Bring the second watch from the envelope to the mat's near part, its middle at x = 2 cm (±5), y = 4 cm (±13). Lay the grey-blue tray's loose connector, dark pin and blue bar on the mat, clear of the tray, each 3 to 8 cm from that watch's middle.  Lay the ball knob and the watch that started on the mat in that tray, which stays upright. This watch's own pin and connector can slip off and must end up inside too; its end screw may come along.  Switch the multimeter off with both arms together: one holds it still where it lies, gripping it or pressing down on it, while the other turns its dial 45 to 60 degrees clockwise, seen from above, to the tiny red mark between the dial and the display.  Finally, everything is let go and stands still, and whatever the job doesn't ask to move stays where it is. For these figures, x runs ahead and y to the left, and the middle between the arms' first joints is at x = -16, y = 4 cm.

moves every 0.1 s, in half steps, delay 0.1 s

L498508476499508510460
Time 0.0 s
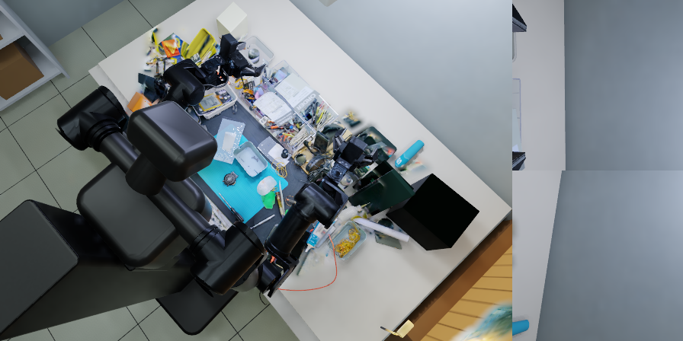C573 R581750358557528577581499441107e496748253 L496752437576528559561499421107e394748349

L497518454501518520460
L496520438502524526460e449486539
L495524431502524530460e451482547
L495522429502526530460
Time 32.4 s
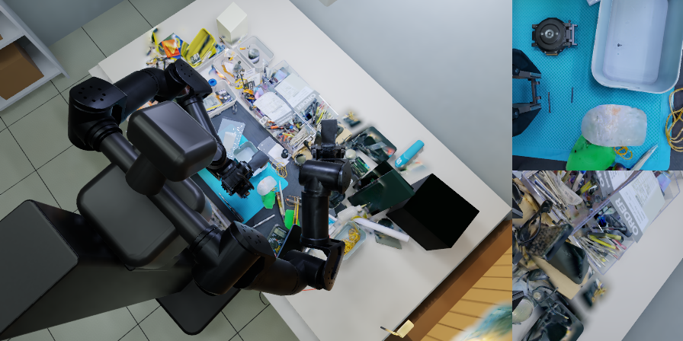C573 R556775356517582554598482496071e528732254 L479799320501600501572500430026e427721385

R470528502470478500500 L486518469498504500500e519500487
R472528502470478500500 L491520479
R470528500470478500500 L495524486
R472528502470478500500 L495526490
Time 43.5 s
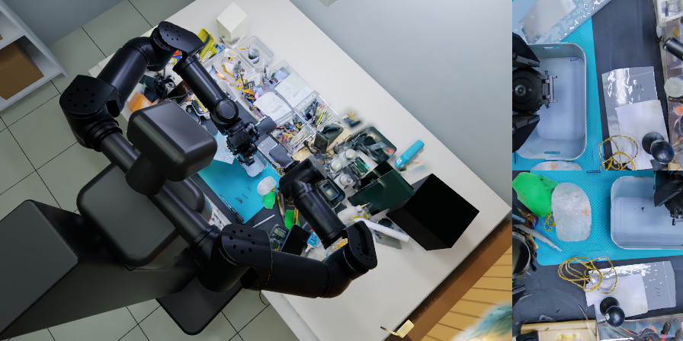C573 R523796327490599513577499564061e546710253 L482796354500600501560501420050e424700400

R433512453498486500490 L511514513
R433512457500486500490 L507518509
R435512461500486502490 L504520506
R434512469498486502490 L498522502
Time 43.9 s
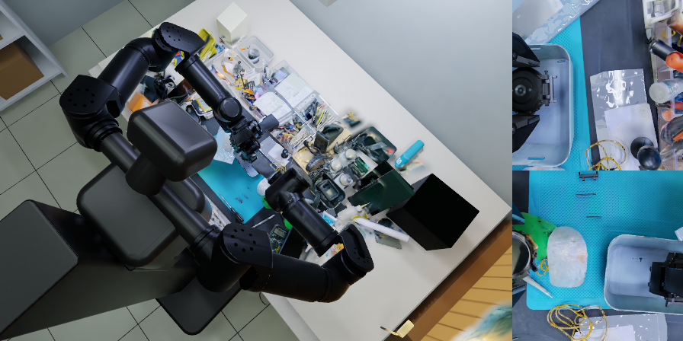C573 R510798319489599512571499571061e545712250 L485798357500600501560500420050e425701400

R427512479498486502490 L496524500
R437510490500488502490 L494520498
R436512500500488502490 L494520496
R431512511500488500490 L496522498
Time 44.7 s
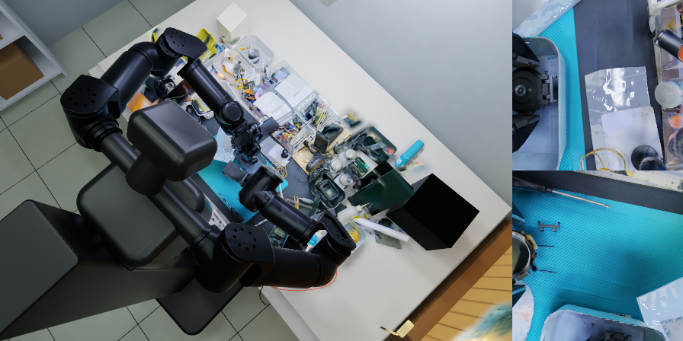C573 R488801319487599509559500581061e538721261 L485805357500600501560500420050e426703398

R447510538500486500490e477510571 L494516498
R472506526500492500490 L496512496
R474508522500494500490 L496510498
R473512520500494500490 L496508498
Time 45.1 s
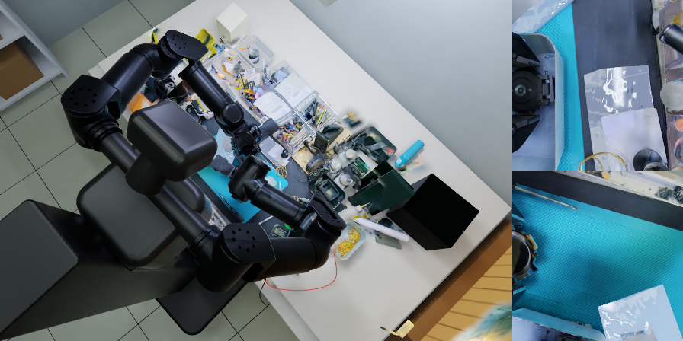C573 R479803325486599508553500585061e534723272 L485807357500600501560501420050e427705397

R468510522500492500490 L496508498
R481508513 L496506498
R489512509 L496506498
R494518506e499494516 L496506498
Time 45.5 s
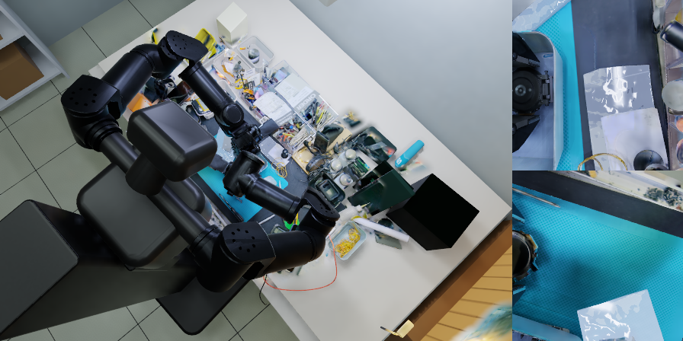C573 R475805329486599508550500586061e532724277 L485807357500600501560501420050e427705397

R494520502500498500490e499494516 L496504498
R498516506 L498504498
R498514504
R494514504500498500490
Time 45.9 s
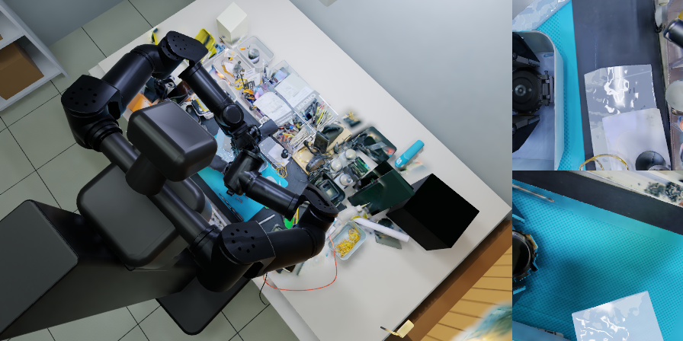C573 R474808330486599508550500587061e531724279 L485808357500600501560501420050e427705397

R494516502
R494510500
R496506498
R496504498
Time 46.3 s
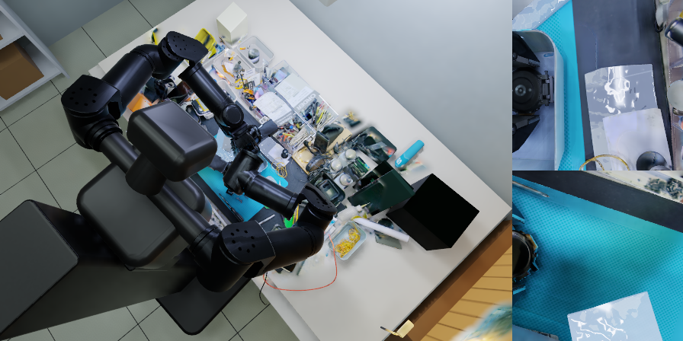C573 R474809330486599508549500587061e531724280 L485808357500600501560501420050e427705397

R498504498
R496502498
R496502498
hold
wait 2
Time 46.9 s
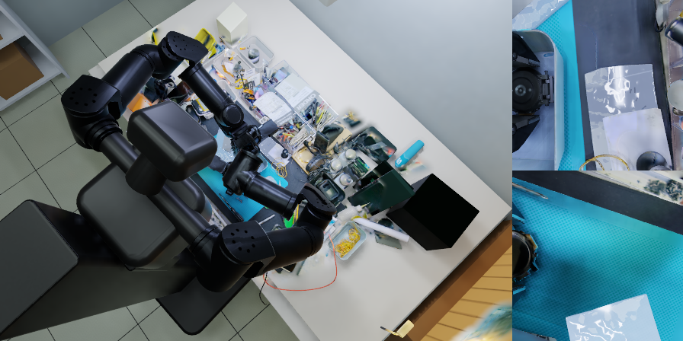C573 R473810330486599507549500587061e530725280 L485808357500600501560501420050e427705397

hold
R500500500500498500514 L500500500498500500514
R502500500500498500508 L500500500498500500508
R502494500500500498506 L498500502500500500505
R504492500
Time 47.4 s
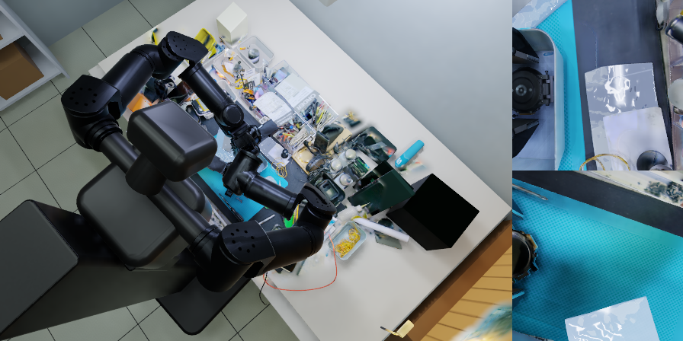C573 R473810330486599507549500587068e531724279 L485808357500600500560500420058e427705397

R515480491
R533470480
R554470470e552454468
R561476464e555448460
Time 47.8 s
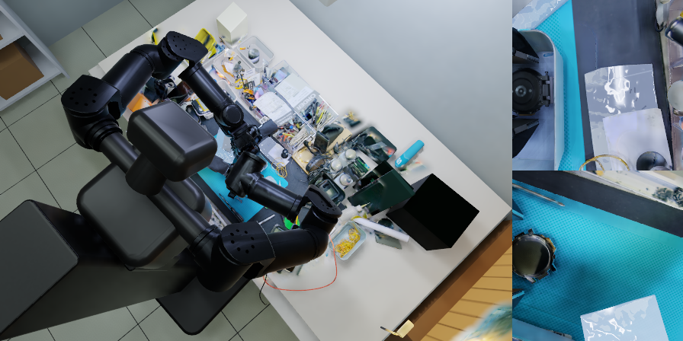C573 R477806327486599507549501587068e534721276 L485808357500600500560500420058e427705397

R563482462
R551486451500506498500 L500498500
R542488441498512498500
R530490442496512500500
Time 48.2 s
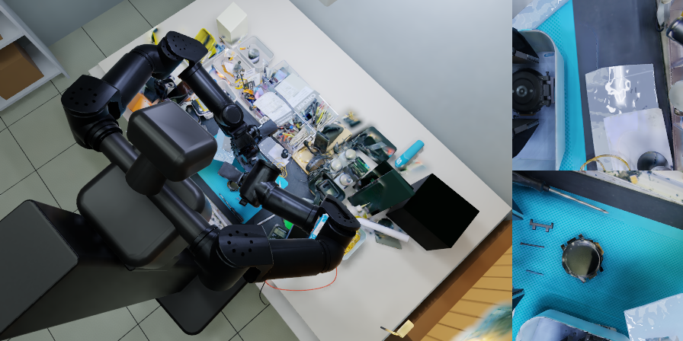C573 R488803318488599508551499586068e542714267 L484808357500600500560500420058e427705397

R526490442496518500500 L502496502
R528490438496526498500 L502492502
R520492447496520498500 L502494500
R518492447494520500500e501494450 L502468498
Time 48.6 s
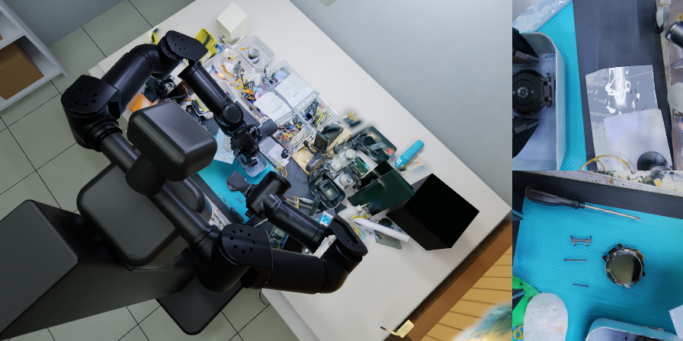C573 R495801307491599507562500578068e544714254 L484808357500600500560500420058e426704397

R524490440494524498500e500490442 L504442500
R523494461496516498500 L508456503
R515494461496516500500 L534470504505498492500
R519492453498520498500 L554470502507498490500
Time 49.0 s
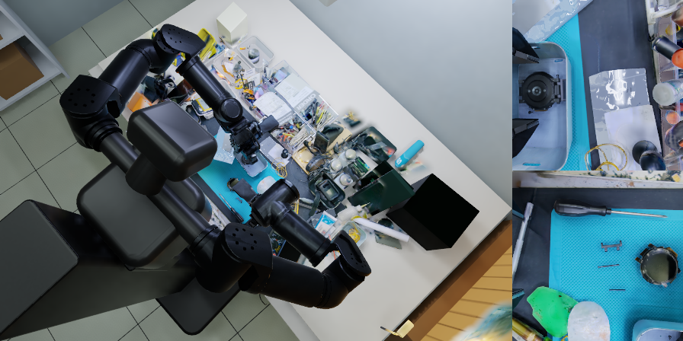C573 R499799298494600505572501569068e544712244 L485800357500600501560500420058e426701399

R515496461498514500500 L546474497505500492500
R511496463496514500500e504480472 L552488502509498489500e517510487
R517492459496518498500e504474468 L564498504513494485500e521520481
R531492456496520496500 L571500495509494483500
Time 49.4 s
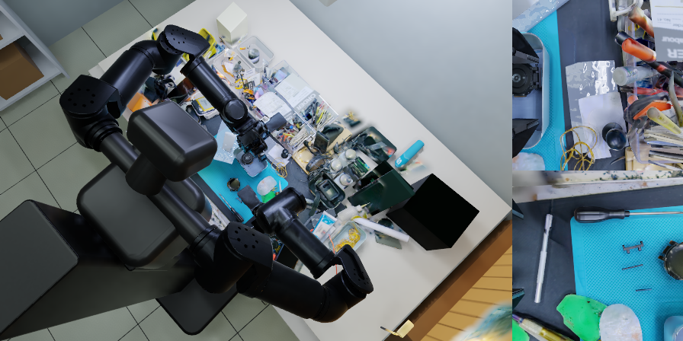C573 R501798289495600504580501561068e543710236 L496796359508599508562501421058e429701397

R527492452496520496500 L567500495509496485500
R512494469498512500500 L538500497507498492500
R510496475498510500500 L534500494507498492500
R514494473498512498500 L540502501507498490500
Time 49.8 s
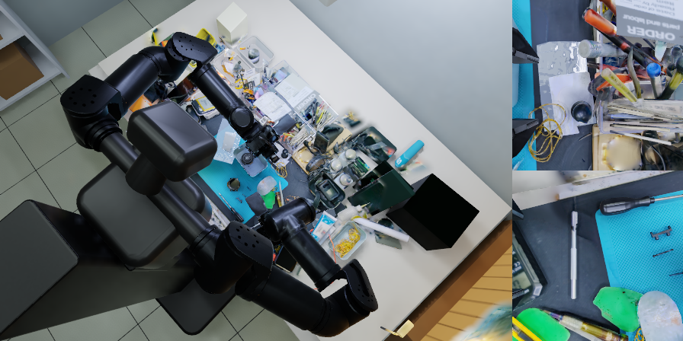C573 R506797282498600502586500551068e543705229 L507796359517598514564500423058e434704394

R512494469496512500500e505470480 L538502497507498492500
R507496482498508500500e507476492 L522502498504498494500e503518488
R513498489500506498500 L516502495e499520490
R509498487500506498500 L516502495500498496500
